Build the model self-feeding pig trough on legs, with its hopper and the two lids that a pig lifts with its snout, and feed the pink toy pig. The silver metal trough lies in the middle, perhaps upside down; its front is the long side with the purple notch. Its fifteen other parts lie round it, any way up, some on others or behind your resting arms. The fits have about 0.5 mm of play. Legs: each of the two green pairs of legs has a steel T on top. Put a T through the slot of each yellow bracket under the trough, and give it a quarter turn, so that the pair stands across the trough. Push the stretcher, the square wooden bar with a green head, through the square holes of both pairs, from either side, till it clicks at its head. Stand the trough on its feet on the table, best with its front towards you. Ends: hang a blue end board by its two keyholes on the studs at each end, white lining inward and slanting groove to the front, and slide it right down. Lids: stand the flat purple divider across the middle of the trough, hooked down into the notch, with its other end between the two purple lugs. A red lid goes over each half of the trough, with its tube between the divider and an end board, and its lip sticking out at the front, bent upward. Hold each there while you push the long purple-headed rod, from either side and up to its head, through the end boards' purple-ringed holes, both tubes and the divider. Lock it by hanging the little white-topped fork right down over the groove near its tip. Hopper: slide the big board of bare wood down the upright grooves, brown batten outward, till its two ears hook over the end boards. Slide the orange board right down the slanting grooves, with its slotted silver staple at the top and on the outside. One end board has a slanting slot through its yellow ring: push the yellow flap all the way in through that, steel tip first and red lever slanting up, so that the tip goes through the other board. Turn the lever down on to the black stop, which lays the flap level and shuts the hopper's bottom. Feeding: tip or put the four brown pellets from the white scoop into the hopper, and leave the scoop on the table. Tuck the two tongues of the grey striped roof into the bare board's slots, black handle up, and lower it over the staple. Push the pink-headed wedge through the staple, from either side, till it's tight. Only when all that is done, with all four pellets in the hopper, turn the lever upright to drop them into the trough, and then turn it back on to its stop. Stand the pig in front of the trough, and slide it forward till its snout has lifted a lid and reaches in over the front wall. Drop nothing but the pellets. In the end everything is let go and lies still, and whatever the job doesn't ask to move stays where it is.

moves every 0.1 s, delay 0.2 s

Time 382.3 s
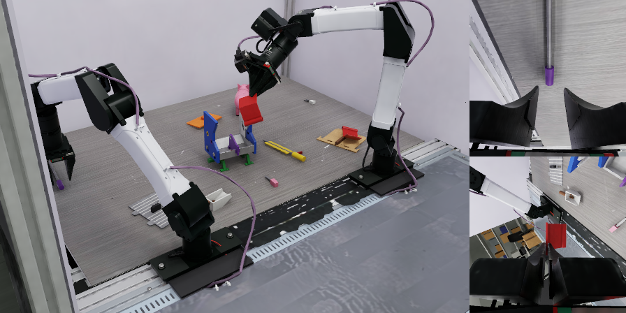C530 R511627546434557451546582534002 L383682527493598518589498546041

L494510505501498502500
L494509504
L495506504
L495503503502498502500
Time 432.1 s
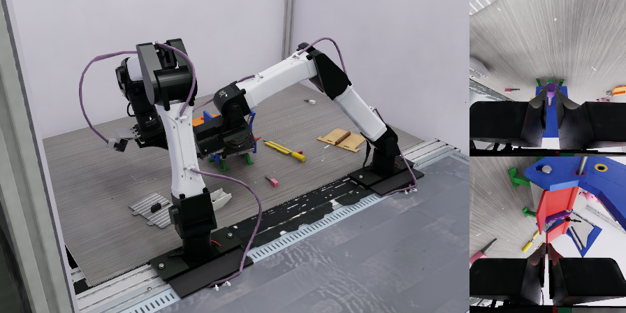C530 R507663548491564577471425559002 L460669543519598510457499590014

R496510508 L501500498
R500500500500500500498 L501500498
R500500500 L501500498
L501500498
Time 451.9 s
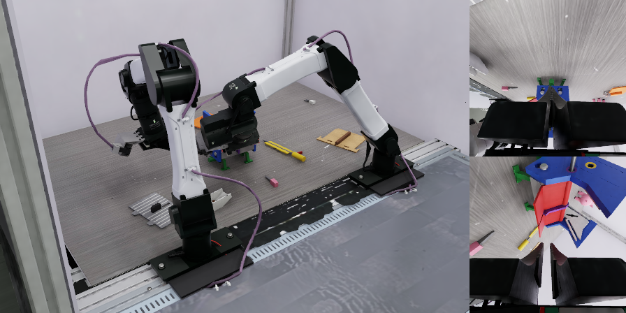C530 R508658546484564575467425558009 L462669542520597512451499587000

hold
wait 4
L501501503
L501501506501500500500
L502501509
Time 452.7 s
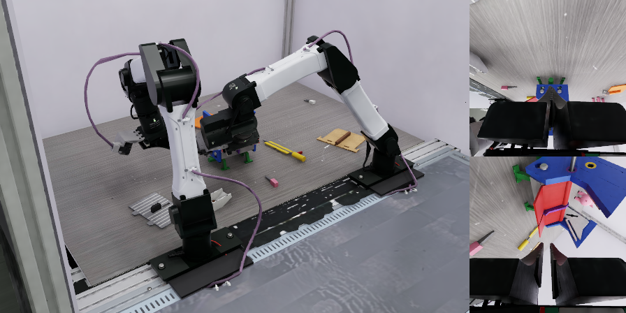C530 R508658546484564575467425558009 L462668542520597513450499587000

L503500512502500501500
L503500514
L502500515503500502500
L503500516503500502500
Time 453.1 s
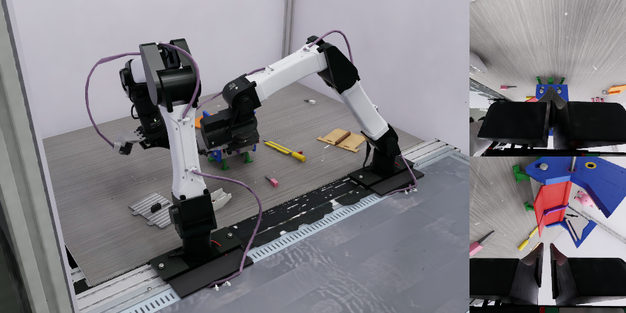C530 R508658546484564575467425558009 L463668542519597512450499587000

L504500516503500502500
L505500515
L506500515
L506500515
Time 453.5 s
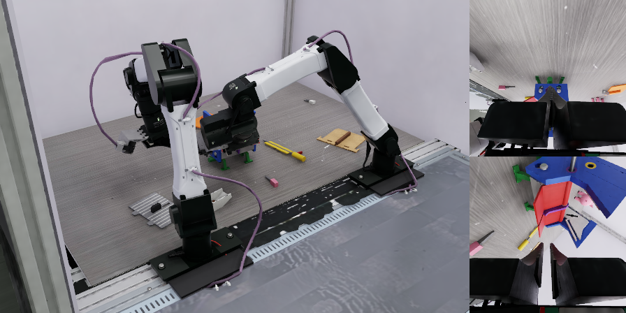C530 R508658546484564575467425558009 L464669543518598513450498586000

L506500515
L506500516
L506499516
L506499516
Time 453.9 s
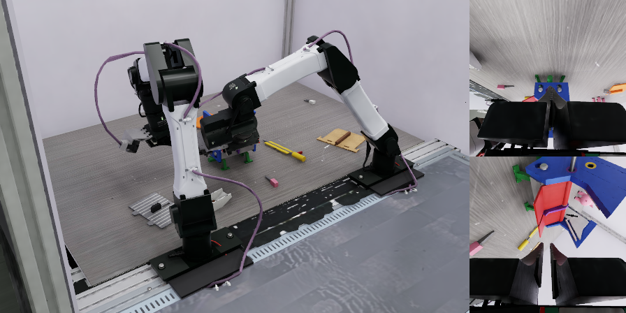C530 R508658546484564575467425558009 L467669545518598513450498586000

L507500516
L507501515
L506502515
L506502515
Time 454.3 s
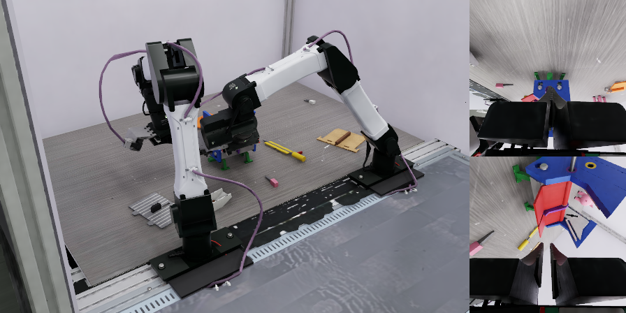C530 R508658546484564575467425558009 L469668546518598513450497586000

L507502516
L507502516
L507503516
L507503516
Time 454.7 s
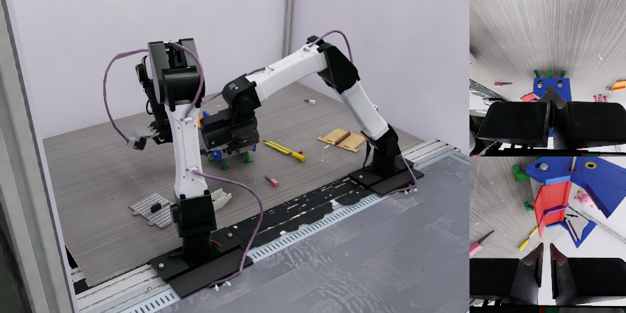C530 R508658546484564575467425558009 L471668547517598513450497586000

L506503515
L508503515
L508502515
L507502515
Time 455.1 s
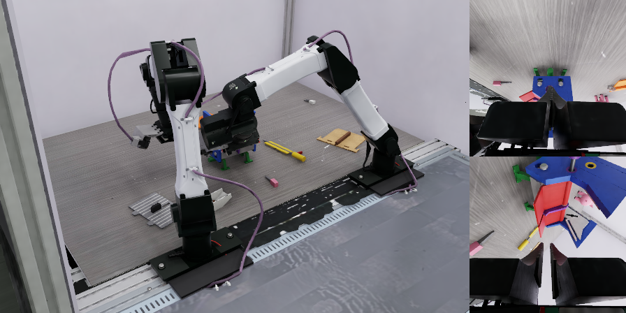C530 R508658546484564575467425558009 L473668548518598513450497586000

L507503512501501499500
L507504509
L507505506499501498500
L508506505
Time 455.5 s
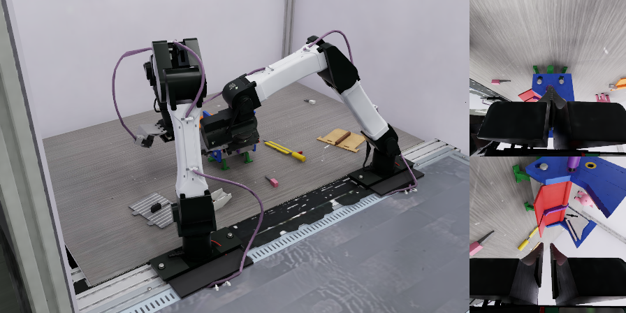C530 R508658546484564575467425558009 L475668549518598513450497586000

L507505505
L506505505
L505505504
L505506504
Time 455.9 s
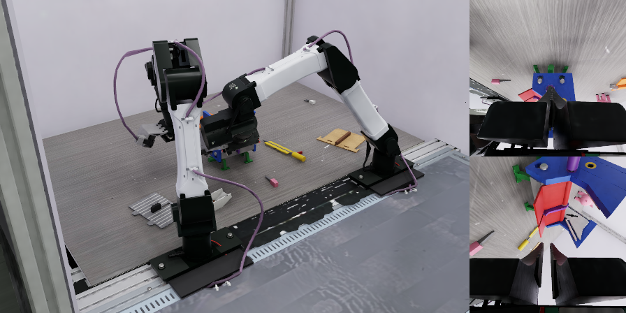C530 R508658546484564575467425558009 L476668549518598513450497586000

L505506504
L504505504
L503503504
L502500504
L501498504
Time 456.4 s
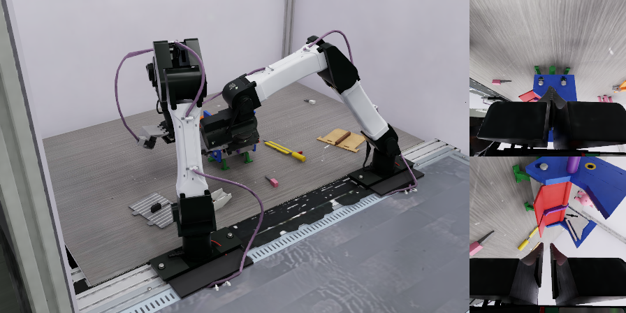C530 R508658546484564575467425558009 L476669549519598511450500587000

L501498504
L501498503
L501498503
L501498503
L501498503
L501498503
L501498503
L501498502
L501498501
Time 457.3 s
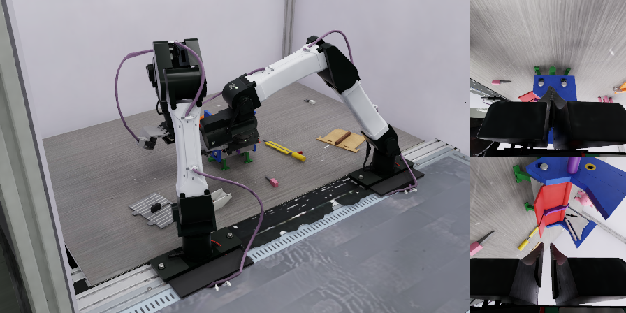C530 R508658546484564575467425558009 L476669550519598511450500587000

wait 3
R524490497495503500500 L493495491499500499500
R548481495490506500500 L485491483498500499500
R560478510480515505507 L484483487499499499500
R559476523472522512507 L485476492500499501500
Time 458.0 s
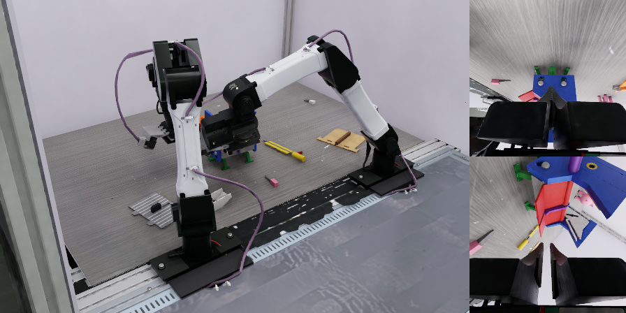C530 R513658547487565574466426559009 L477669550520597512451499587000

R551490539466528515509 L488478493
R544506551462532516500 L492485490499500503500
R533520554461532519506 L493493485496500502500
R524527551461529523500 L494497483496500502500
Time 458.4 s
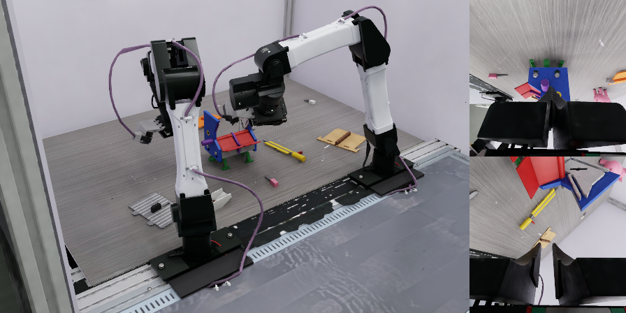C530 R533649560494581558493442581019 L474664552521596516450496586000

R512526555465525531507 L493497484496500503500
R504522561470522538505 L492497485496500503500
R498514569480518543507 L492498486496500503500
R494508576489514545500 L493500489497499503500
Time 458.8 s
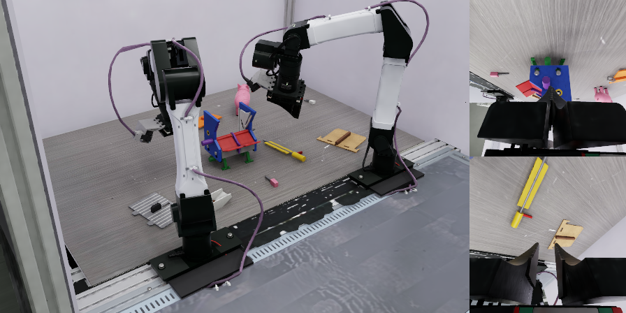C530 R548656582492594532537473589026 L475663551522596515451498587000

R496502580500510543506 L495502493498500503500
R498496583507507541500 L498503496
R506496585513505536507 L499504497
R511496587517503531505 L500504498
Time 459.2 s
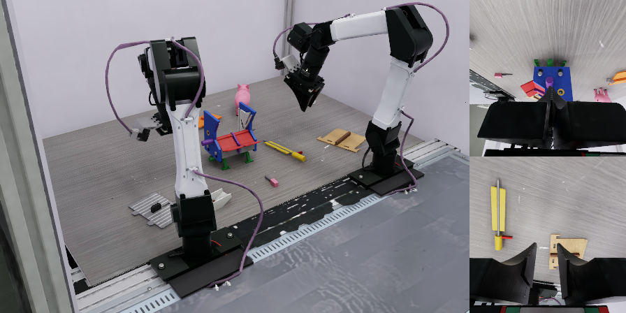C530 R558660606469590531565496576033 L473662549519597514450498587000

R519497588521503526506 L501504499
R524500587522502522500 L501503500
R527496591525502518500 L501502500
R527489596529501515500
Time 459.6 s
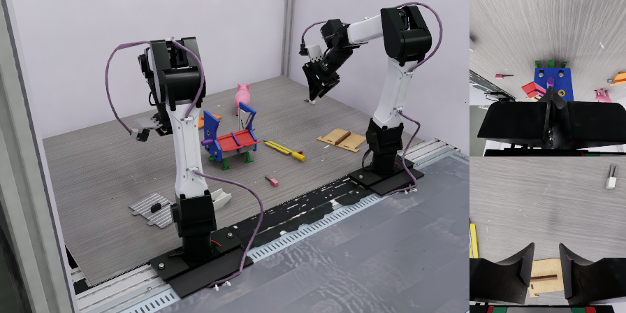C530 R571662629457576548576502565039 L473662548519597513451498587000

R519495589526500511500
R512500581524499508500
R494506566518497507500
R482512552513497506500
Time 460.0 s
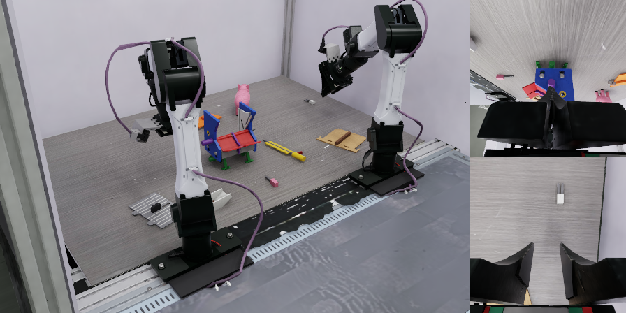C530 R583668650457566562581499558040 L473663548520597513451499587000

R476513538508495506500
R475513530505495506500
R477503524505495506500
R480495520506496506500
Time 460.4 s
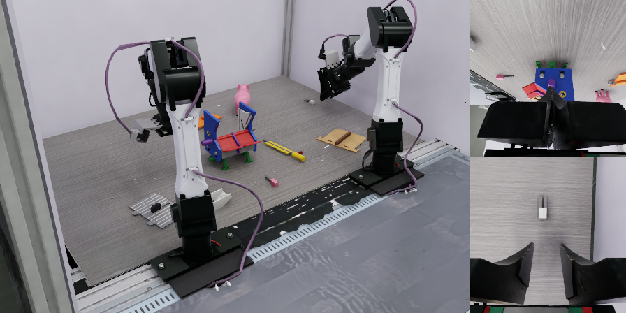C530 R582677659456564563581498558040 L473663548520597513451499587000

R484489517507497505500
R486487517507497505500
R486488516506497505500
R487488516506497505500
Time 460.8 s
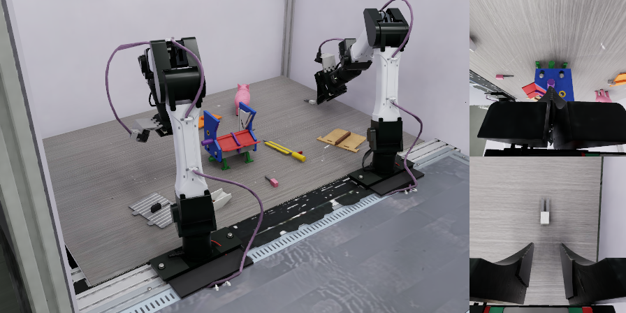C530 R581679660455564562581499559040 L473663548519597513451498587000

R488490514506497505500
R490494508504497504500
R494498503502498502500
R497500500
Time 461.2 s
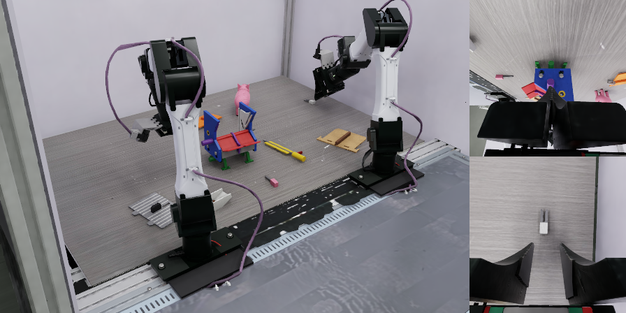C530 R578676664452559565580499560040 L473663548519597513451498587000

hold
hold
hold
hold
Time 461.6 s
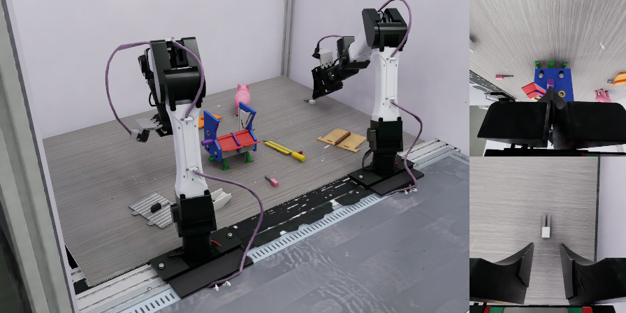C530 R577676664451558565579499561040 L473663548519597513451498587000

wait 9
R498505505500503500500
R496509509501505500500
R495510511501505500500
R494509512501504500500
R495505512502503500500
R495500514503502500500
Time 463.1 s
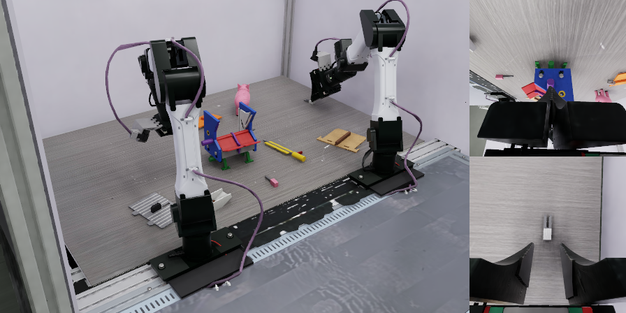C530 R575680664452560564580500560040 L473663548519597513451498587000

R496498513503502500500
R496498512503502500500
R497500511
R496502511502502500500
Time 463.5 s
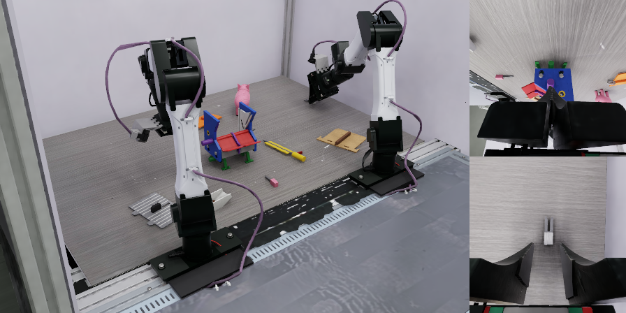C530 R574681666452560564580500559040 L473663548519597513451498587000

R496503511
R497500510
R499498508
R500498507
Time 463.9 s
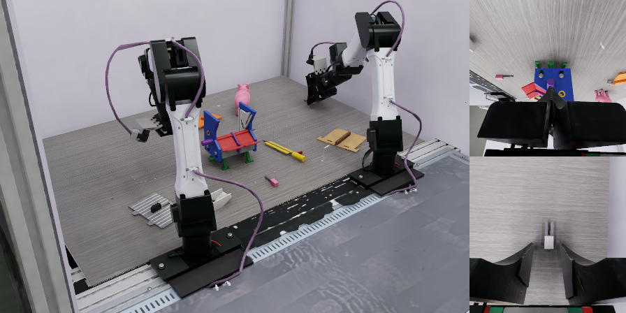C530 R573683667452560565580500559040 L473663548519597513451498587000

R500498506
R500498506
R500498506
R500498506
R500498504
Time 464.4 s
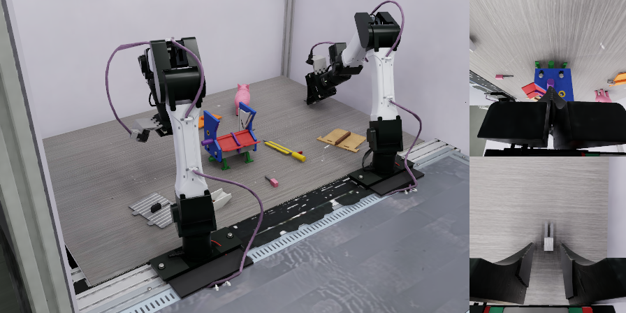C530 R573683668453559565581500559040 L473663548519597513451498587000

R500498503
R500498501
hold
hold
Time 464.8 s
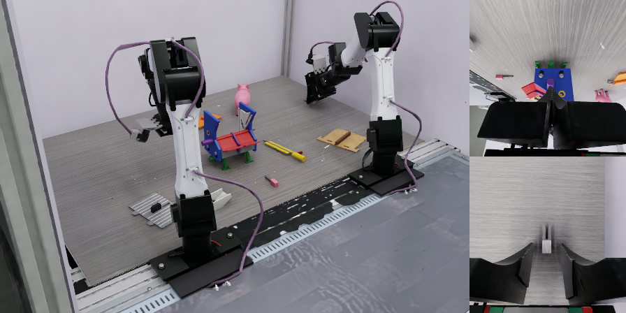C530 R573683669454559566582499558040 L473663548519597513451498587000

hold
R500499500500499500460
R500499500500499500460
R500499500500499500474
R500500499499499500488
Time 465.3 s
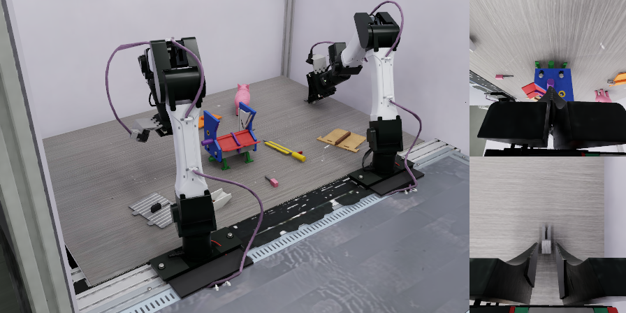C530 R573682669454559566582499558013 L473663548519597513451498587000

R500500499499499500488
R500500499499499500488
R500502497
R500503496
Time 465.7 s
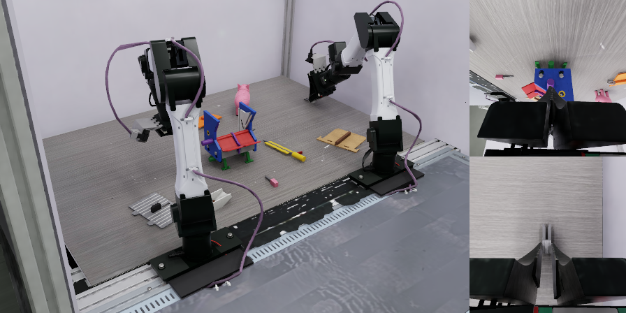C530 R573681670454558567582498558013 L473663548519597513451498587000

R500503496
R500503497
R500502498
hold
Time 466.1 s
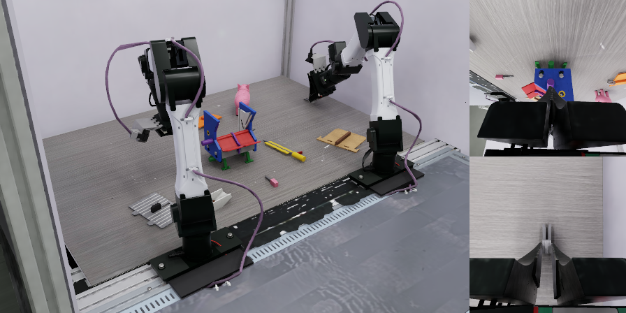C530 R573682669454559566581499558013 L473663548519597513451498587000

hold
hold
hold
hold
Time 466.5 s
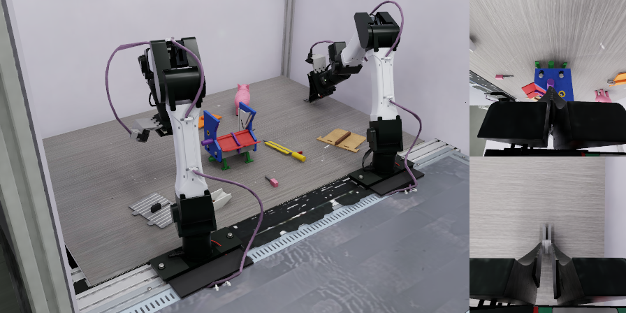C530 R573682669453559566581499559013 L473663548519597513451498587000

R502488496498500500490 L503482500504504503500
R502476492496500500490 L506464499509508507500
R502465491495501501490 L508442499518519513500
R502454492496502502490 L511422499527528518500
R478456477487506511490 L512418503533538524500
R454465460476510520490 L512426504534544529500
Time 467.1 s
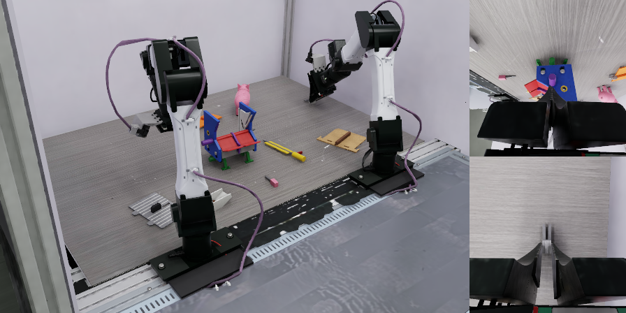C530 R573679667453563562581502559013 L474654548514597521461486591000

R439476441465514525490 L513452500527548531500
R428482430459516526490 L512472498522550533500
R432479425455519523490 L510478501520550535500
R439475425454522521490 L508480502520549537500
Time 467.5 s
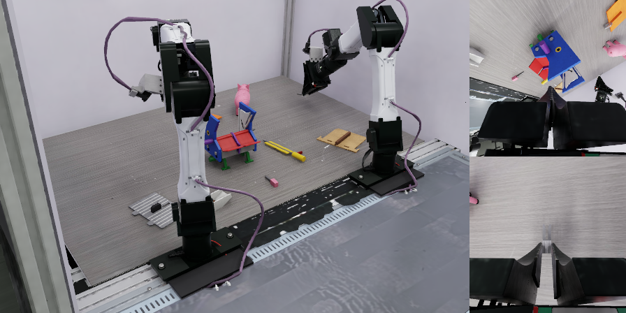C530 R559672655446568550582530548013 L479638546505590542507457590000

R446470424452525517490 L506478507521549539500
R449468424452527514490 L504477510521548540500
R454466421450529510490 L503478513521547542500
R457466419449530506490 L502479516520547543500
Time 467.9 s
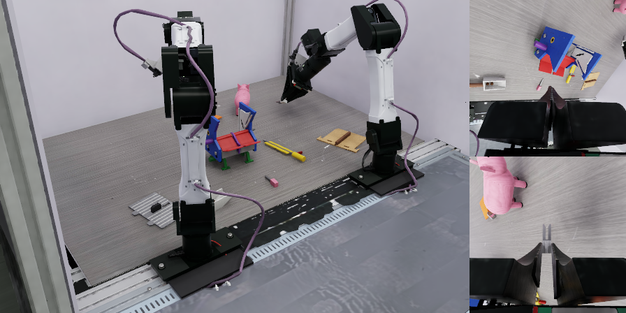C530 R540668634441576528581557515013 L482635545501585553559456568000

R463465417447532501490 L501480518520546544500
R468465416447533497490 L500478521520545545500
R475467421450533494490 L501477523520543546500
R482470427454532491490 L502475525520542547500
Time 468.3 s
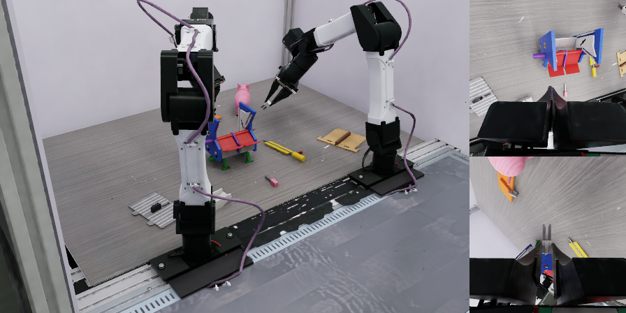C530 R526661610442581505576556468013 L484633547498577564594479528000

R489474440462528489490 L504475528520541548500
R494479450468525489490 L505475529519540548500
R498483459474521489490 L508479531517539549500
R501485465478519489490 L511483533516538550500
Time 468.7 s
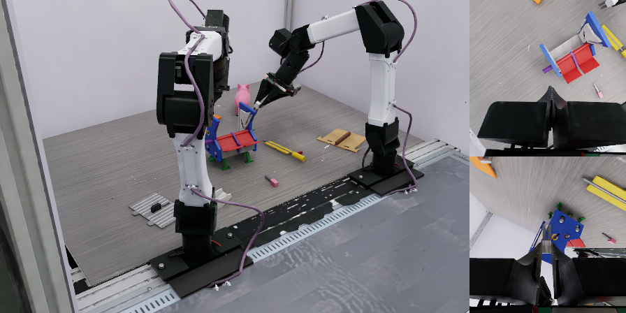C530 R520655591448584487568532434013 L486632551498569572597519485000

R503487468480517489490 L514486533515537550500
R504487469482516489490 L517488533515536551500
R508494467483514488490 L521494533513536551500
R511500465484512487490 L524499532512535551500
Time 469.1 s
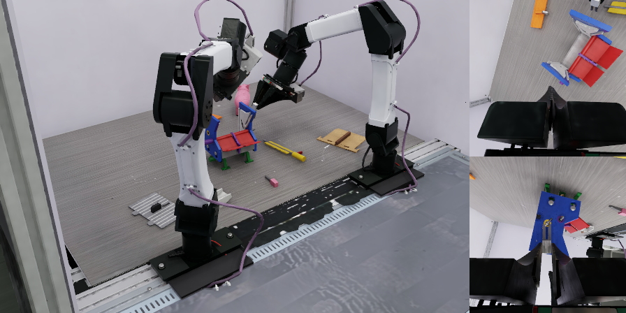C530 R519653582453585478560513421013 L491633557497563578567559455000

R505505478489509492490 L528512529509534548500
R500510490493507496490 L530523526506532545500
R500510496496505497490 L525535520502526536500
R501508497497503498490 L519542515499521528500
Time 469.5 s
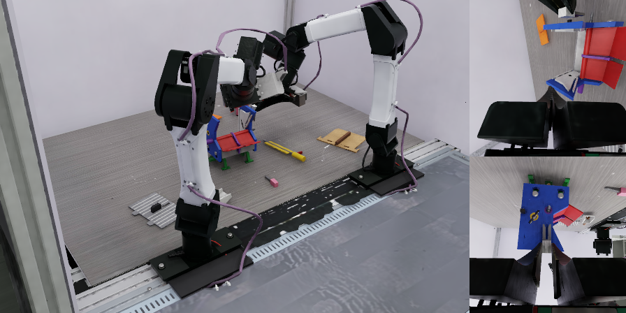C530 R518652576456586474554502416013 L499642562498562579514578439000

R502508496497502497490 L511531513499513518500
R503508495497502497490 L508519513500508511500
R504508495497502497490 L508501513504505505500
R504508495497502497490 L508492512506503501500
